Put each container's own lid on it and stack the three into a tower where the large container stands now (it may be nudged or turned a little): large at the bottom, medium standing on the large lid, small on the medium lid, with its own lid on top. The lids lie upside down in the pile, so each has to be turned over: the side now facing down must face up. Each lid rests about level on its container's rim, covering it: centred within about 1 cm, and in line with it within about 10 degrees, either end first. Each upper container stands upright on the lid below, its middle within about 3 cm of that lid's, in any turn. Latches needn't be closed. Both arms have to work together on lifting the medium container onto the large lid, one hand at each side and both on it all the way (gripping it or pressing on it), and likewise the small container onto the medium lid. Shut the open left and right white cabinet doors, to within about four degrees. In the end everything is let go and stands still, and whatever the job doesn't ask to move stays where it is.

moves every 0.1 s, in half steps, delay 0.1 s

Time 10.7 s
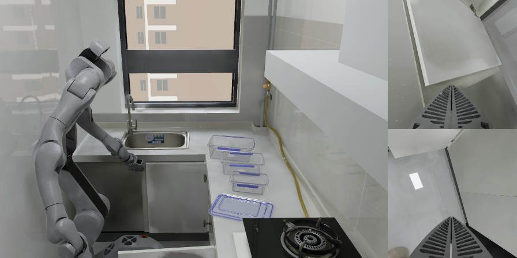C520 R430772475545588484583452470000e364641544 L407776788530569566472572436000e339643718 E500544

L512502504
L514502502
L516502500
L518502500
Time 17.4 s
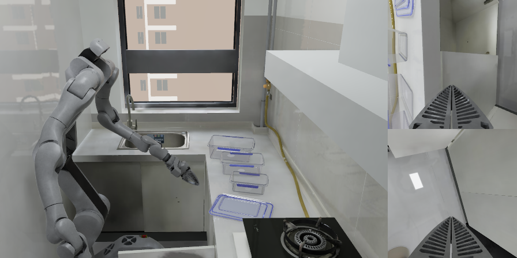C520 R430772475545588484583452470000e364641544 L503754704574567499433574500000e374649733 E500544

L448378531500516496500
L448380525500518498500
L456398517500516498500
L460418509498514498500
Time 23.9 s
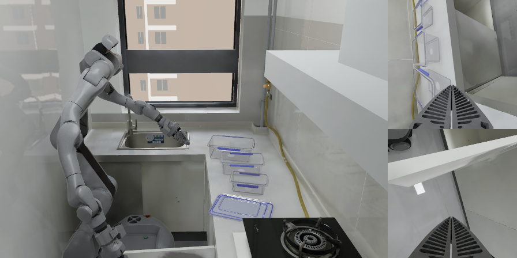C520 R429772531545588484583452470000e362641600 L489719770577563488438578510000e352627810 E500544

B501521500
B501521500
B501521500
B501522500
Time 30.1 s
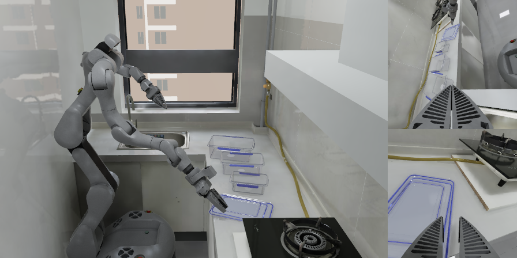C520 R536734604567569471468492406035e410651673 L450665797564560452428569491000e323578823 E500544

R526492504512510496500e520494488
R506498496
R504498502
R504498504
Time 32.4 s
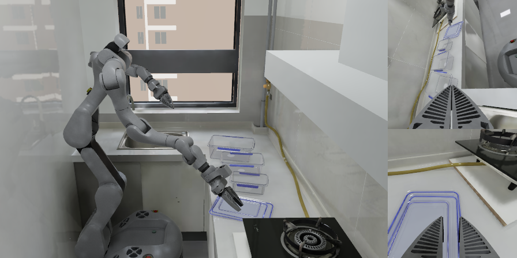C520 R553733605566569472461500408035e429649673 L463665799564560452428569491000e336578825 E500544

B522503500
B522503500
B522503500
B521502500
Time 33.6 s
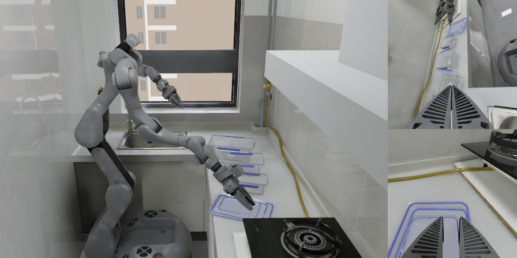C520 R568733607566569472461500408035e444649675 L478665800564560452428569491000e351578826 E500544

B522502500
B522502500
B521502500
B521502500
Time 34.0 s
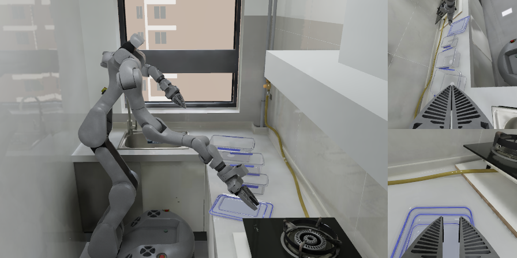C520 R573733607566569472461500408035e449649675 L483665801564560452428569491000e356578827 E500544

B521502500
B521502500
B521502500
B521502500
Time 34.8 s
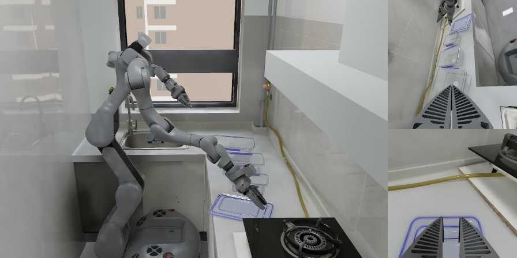C520 R583733608566569472461500408035e459649676 L493665802564560452428569491000e366578828 E500544

B507500500
hold
hold
hold
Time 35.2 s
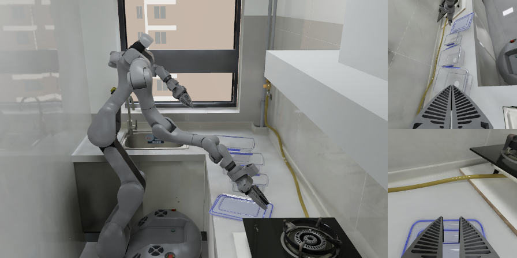C520 R585733608566569472461500408035e461649676 L495665802564560452428569491000e368578828 E500544

hold
R504508500
R506516500
R512530498
R516542494
R514536496e508500474
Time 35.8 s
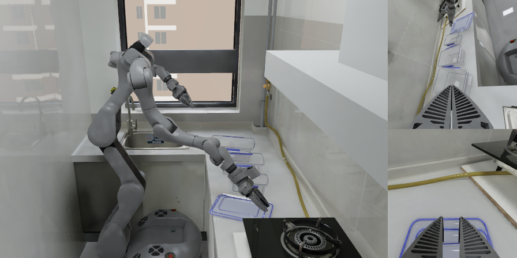C520 R586738609566570472461500408035e463649675 L495665802564560452428569491000e368578828 E500544

R510526496e502504476
R496516492
R488512496
R480508504
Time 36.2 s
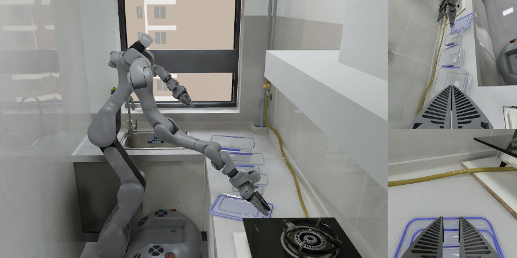C520 R588743609566570472461500408035e464649672 L495665802564560452428569491000e368578828 E500544

R474508508
R466508513
R460508517
R456510517e450518503
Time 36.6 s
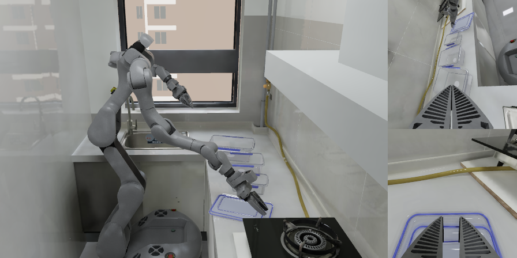C520 R584742610567569471461500408035e459651674 L495665802564560452428569491000e368578828 E500544

R456512517e448518499
R450514505
R452514507
R458514513
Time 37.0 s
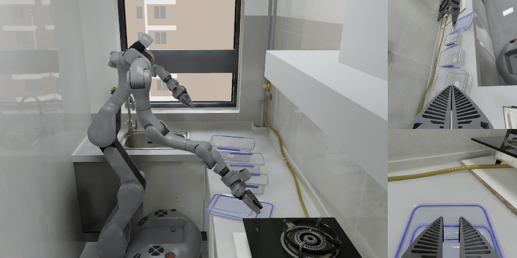C520 R577742613567568472461500408035e451653675 L495665802564560452428569491000e368578828 E500544

R462514513
R474506508e472508492
R486500504e480508484
R480498502500498502500
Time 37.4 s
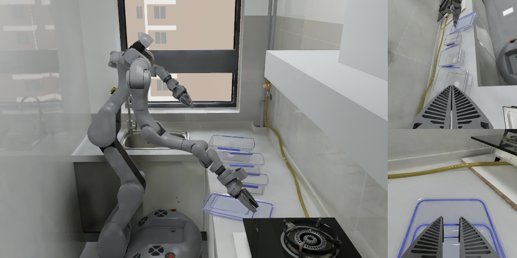C520 R573742615567569472461501408035e445654676 L495665802564560452428569491000e368578828 E500544

R474496510500494502500
R468504518500494502500
R468508516500494502500
R462510517e456508493
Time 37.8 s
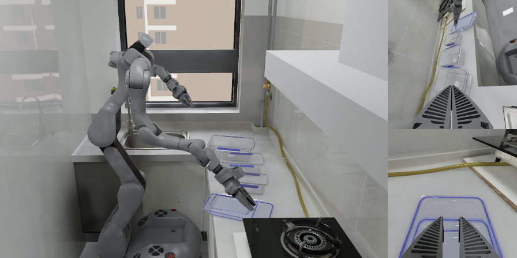C520 R570740617568569474464500407035e440656675 L495665802564560452428569491000e368578828 E500544

R458508515e450506495
R446510509
R440510513
R438510521
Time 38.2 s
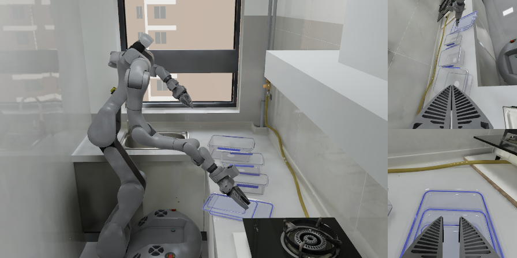C520 R563740620568569475465500406035e432656675 L495665802564560452428569491000e368578828 E500544

R438510521
R446510517e442498497
R454510513e448498491
R464496501
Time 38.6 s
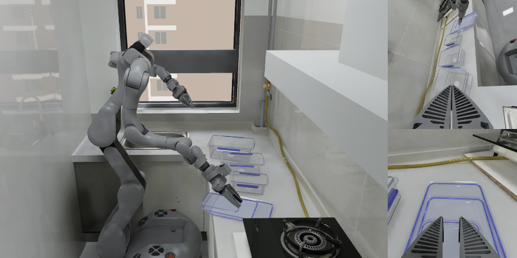C520 R554740625568569475465501406035e422656677 L495665802564560452428569491000e368578828 E500544

R474480498
R466458505484492502500
R450444515472484502500
R404466521442468503500e355468460
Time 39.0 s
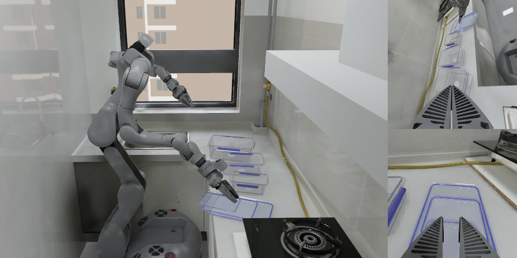C520 R549733627569567474469495405035e412654676 L495665802564560452428569491000e368578828 E500544

R370488528418456505500e325448437
R347504536408448507500
R345506538404446507500
R347508544404444509500
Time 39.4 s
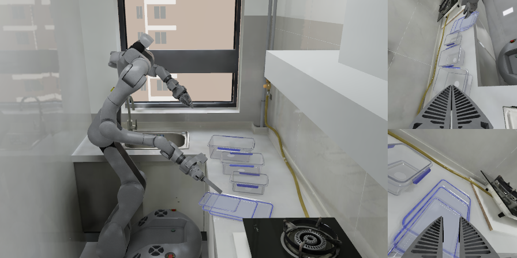C520 R527728633578549462497442419035e385645666 L495665802564560452428569491000e368578828 E500544

R349510548406444509500
R371522540420452507500
R392538530430460507500
R432556517452474505500
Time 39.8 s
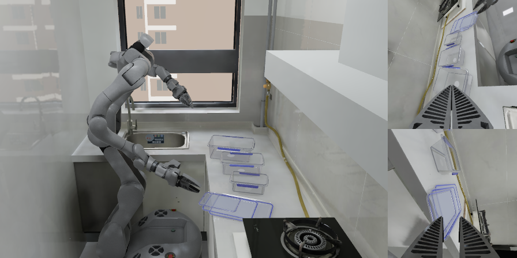C520 R501729641590529468520406471035e373637657 L495665802564560452428569491000e368578828 E500544

R464572509470484504500
R496556506486492500500
R508542506
R508520506
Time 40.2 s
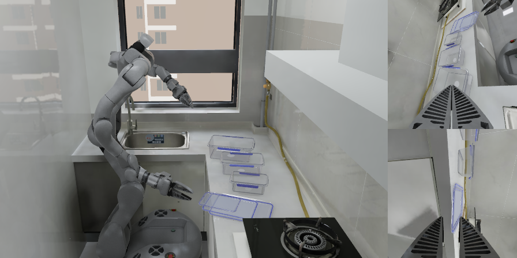C520 R494741642593525472524403493035e377641659 L495665802564560452428569491000e368578828 E500544

R504508506e504504516
R502502504e498498512
R496504504
R494504504
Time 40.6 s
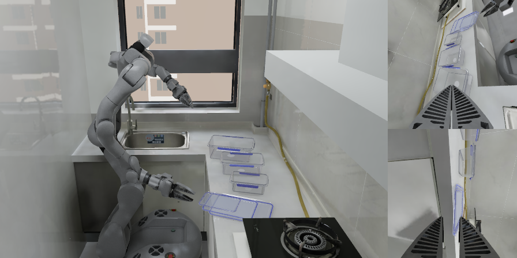C520 R495742642593524472523403492035e380642661 L495665802564560452428569491000e368578828 E500544

R494504504
R496502504
R498502502
hold
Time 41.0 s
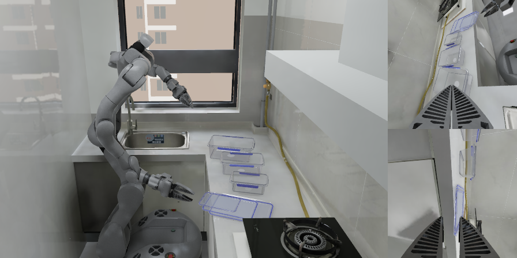C520 R495742643593525472523403492035e379642661 L495665802564560452428569491000e368578828 E500544

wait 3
R508500498
R514500496
R536498493
R554496491500502498500
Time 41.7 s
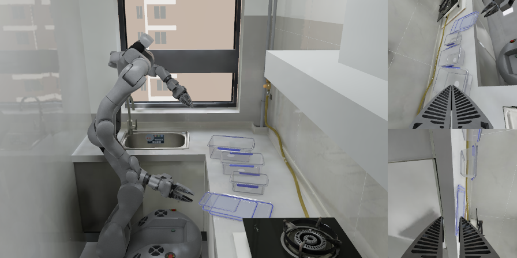C520 R496743643593526472524403492035e380643661 L495665802564560452428569491000e368578828 E500544

R572492485500504498500e530520510
R578492483
R558492491500504498488
R540492493498502498488
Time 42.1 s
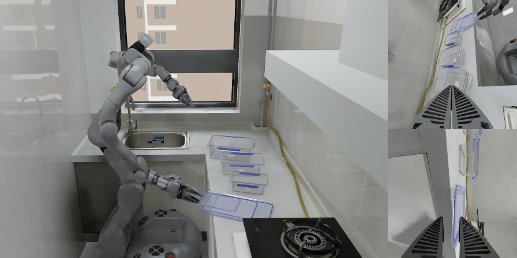C520 R507743640592526471524403491032e385646662 L495665802564560452428569491000e368578828 E500544

R520494494498502498479
R508492496498502498486
R502482496498502500488
R500470494500500500491
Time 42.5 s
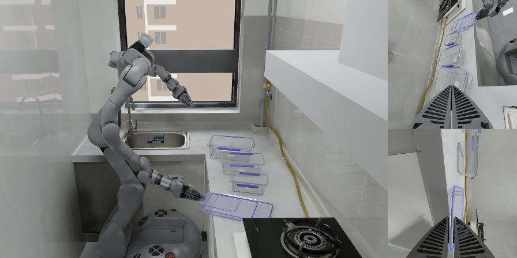C520 R511742640592525470523403491009e386646662 L495665802564560452428569491000e368578828 E500544

R492440494502500500492
R488412492502502498493
R490400498518504492494
R494400506534506487495
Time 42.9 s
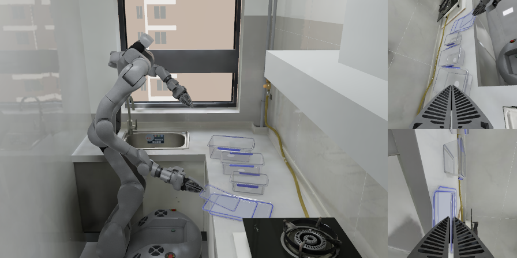C520 R511729640592524470521403487005e378641659 L495665802564560452428569491000e368578828 E500544

R502402524558508475500
R507406536577512467500
R513404544589514459496
R517404546595516455496
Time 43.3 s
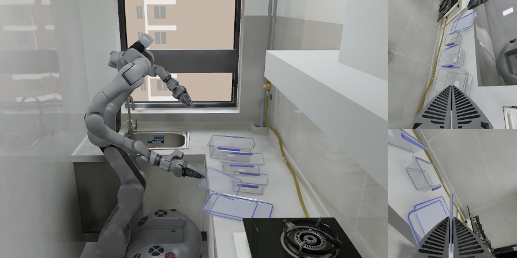C520 R513708647595518473498421438005e370633658 L495665802564560452428569491000e368578828 E500544

R523414544599516456496
R529424542599516458496
R539448545599516460496
R549468545601514462496
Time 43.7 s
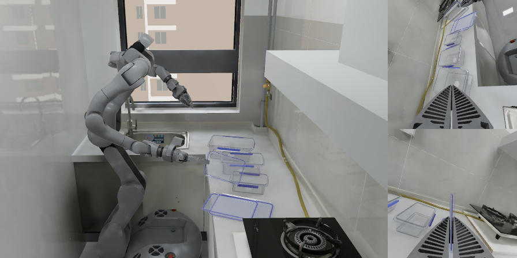C520 R517696655595511472475475406005e370634661 L495665802564560452428569491000e368578828 E500544

R563494545601514462496
R573510545601512464496e579558551
R579526541593510467496
R558518525558506477496
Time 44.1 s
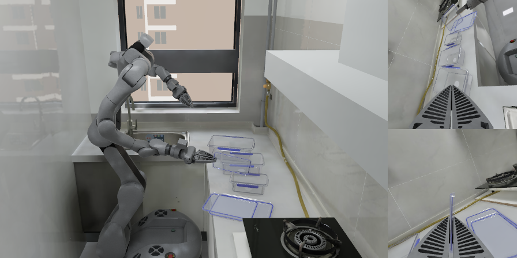C520 R528697665595510471470549418005e381643669 L495665802564560452428569491000e368578828 E500544

R556520523550504481496
R546524521548504485496
R554526525552504483496
R546524521546504485496
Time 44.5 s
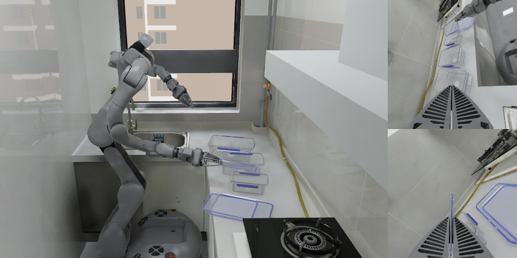C520 R537703670595510471475580445005e393649674 L495665802564560452428569491000e368578828 E500544

R556530531554504481496
R546528527546502485496
R550526531548502485496
R552536531556502485496e549502543
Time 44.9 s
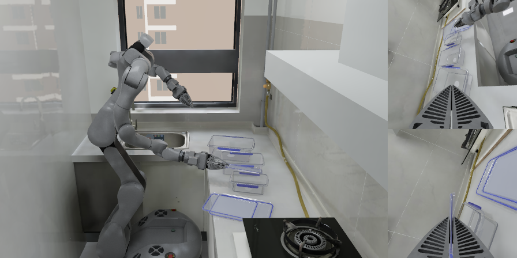C520 R545710673595509471483596476005e401651679 L495665802564560452428569491000e368578828 E500544

R545526533544500487496
R532514528530500490496
R518506514514500496496
R510500508
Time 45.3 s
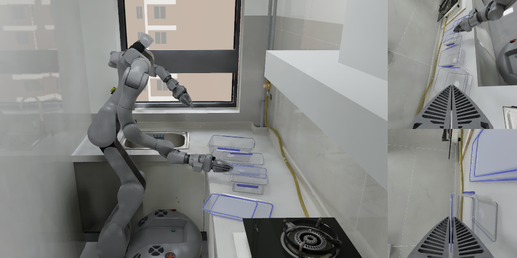C520 R552714676595510472490600502005e408651685 L495665802564560452428569491000e368578828 E500544

R504498504
R504500504
R504500504
R504500504
R504498504
hold
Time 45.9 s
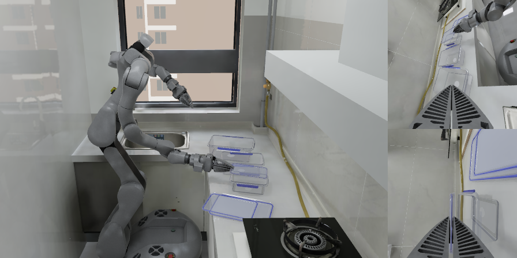C520 R552714677596510472490600503005e409652685 L495665802564560452428569491000e368578828 E500544

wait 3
R500504500
R500508500
R498520498500502502496
R496528496
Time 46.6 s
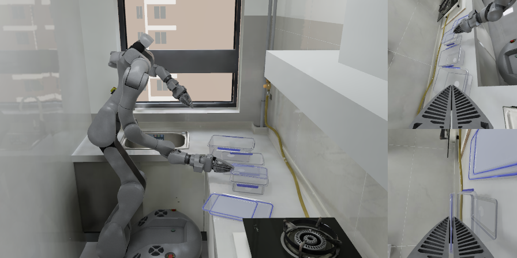C520 R553716677596510473490599503005e409652685 L495665802564560452428569491000e368578828 E500544

R498526496504502512514
R500524496506502520506
R496506494506502530515
R496498490507500540509e459504453
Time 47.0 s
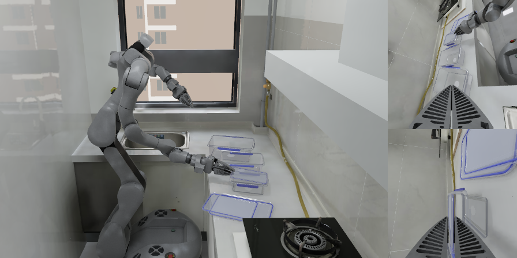C520 R554722678593525473476597508015e408652683 L495665802564560452428569491000e368578828 E500544

R494488486507502542513e473508450
R494488482505502540509
R488488488504502526505
R480488494502502514500
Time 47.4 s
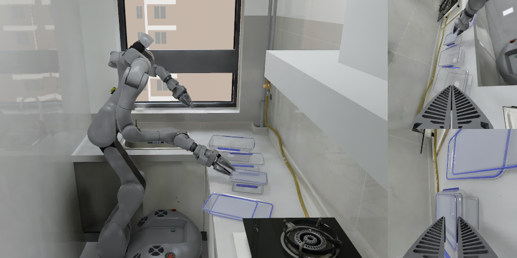C520 R553721678583549475452587513027e404653677 L495665802564560452428569491000e368578828 E500544

R468492500
R458496499
R450484497496500500500
R446464497494500500500
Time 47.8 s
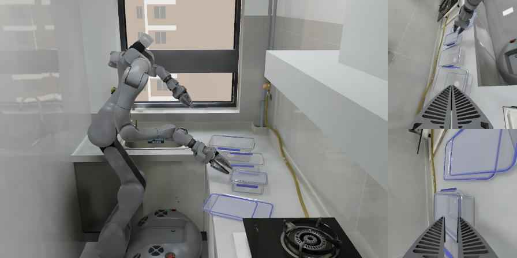C520 R548719679581553475449585513027e400652675 L495665802564560452428569491000e368578828 E500544

R436462483472492500500
R428466469452484497500
R417486453428476497505e439474465
R409502441410470497505e443472467
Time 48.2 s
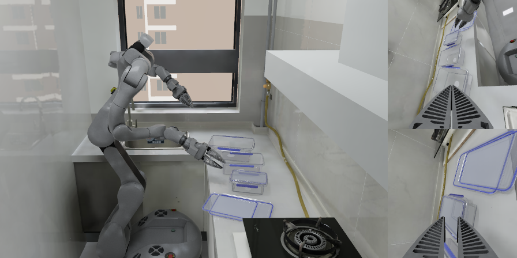C520 R535709675586540469453586480029e390648670 L495665802564560452428569491000e368578828 E500544

R403514440402466496505
R405510439400466496500
R411512439400466500500
R417518441400466504500
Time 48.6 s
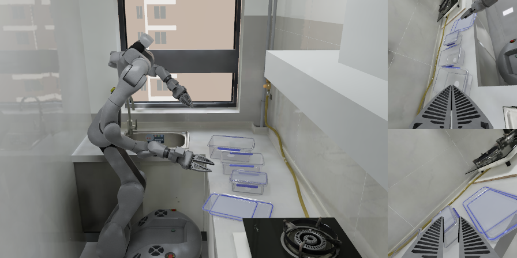C520 R520709666594517471466556425033e383645663 L495665802564560452428569491000e368578828 E500544

R429532447402470512500
R439542451402476518500e478484486
R453558457402482528500e474480500
R461568461403490535500
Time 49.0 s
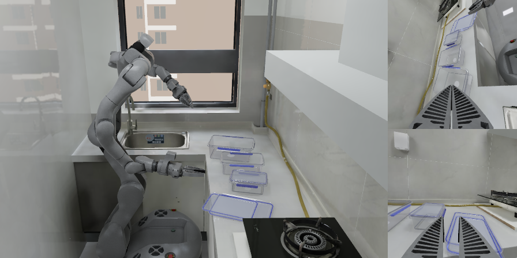C520 R509715655598508482483488402033e380642658 L495665802564560452428569491000e368578828 E500544

R477574464403498539500
R489580464401502542500
R497580464403506543500
R499578466405506543500e537520575
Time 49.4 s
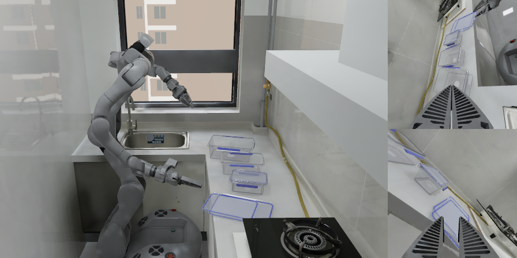C520 R505730648595521475499425434033e378641663 L495665802564560452428569491000e368578828 E500544

R504564474421506535500e551528571
R504556476436508529500
R506534488458504519500
R508520494474502512500
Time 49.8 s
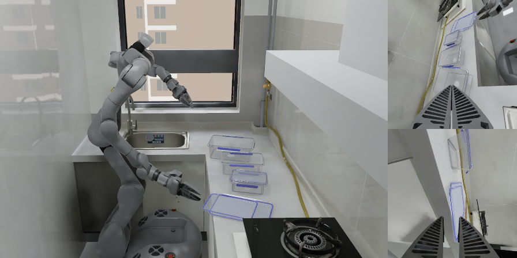C520 R505742642588525460518404480033e386645674 L495665802564560452428569491000e368578828 E500544

R502510498488500506500
R502502502
hold
hold
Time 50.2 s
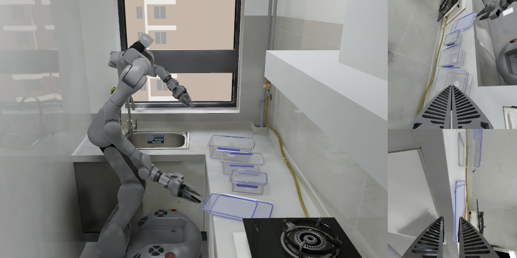C520 R505744641587525457522403488033e389647676 L495665802564560452428569491000e368578828 E500544

hold
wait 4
R506502496
R514502492
R534500483
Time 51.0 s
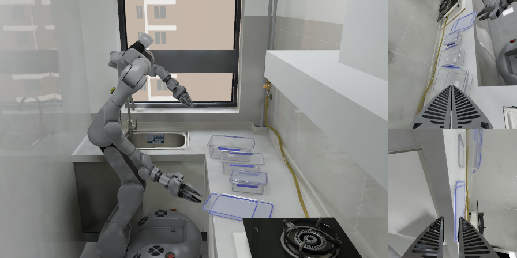C520 R506744641587525457522403488033e390647676 L495665802564560452428569491000e368578828 E500544

R548500473
R552498469
R550498471
R530498480500500500478
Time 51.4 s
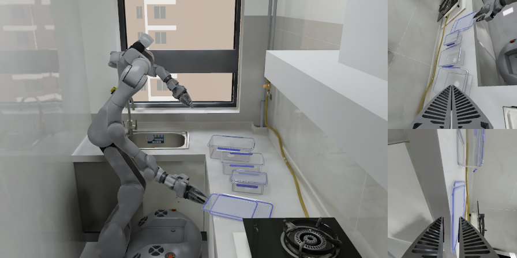C520 R515745638587525458522403488033e394649675 L495665802564560452428569491000e368578828 E500544

R510496488500502500478
R500492494500502498480
R498488496500500498490
R494454494496500490491
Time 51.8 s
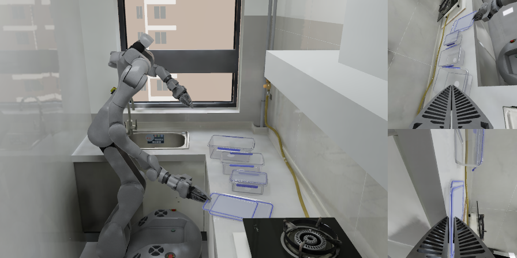C520 R518743636587525457522403488010e395650674 L495665802564560452428569491000e368578828 E500544

R488422492492500486492
R486402500498500480492
R486394508504498478494
R489394536528490474495
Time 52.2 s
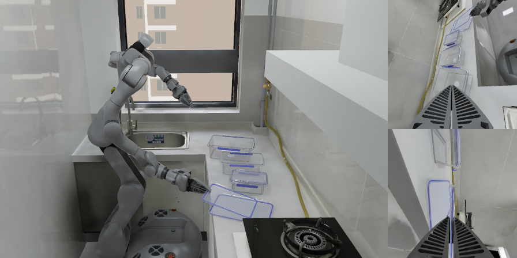C520 R517727636589513457510401490005e388646673 L495665802564560452428569491000e368578828 E500544

R491394558550484473500
R493398586574476471500
R492400602590470469496
R494396608596468469496
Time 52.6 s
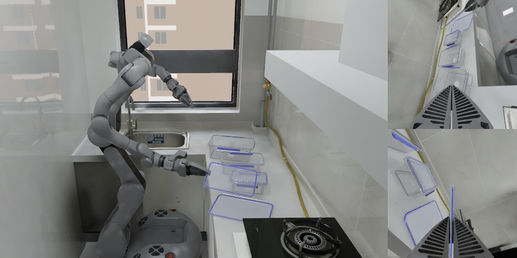C520 R517707650596510472494413451005e375638666 L495665802564560452428569491000e368578828 E500544

R496394610596468469496e473474452
R502406610596472469496
R508420610598476470496
R522448608600484476496
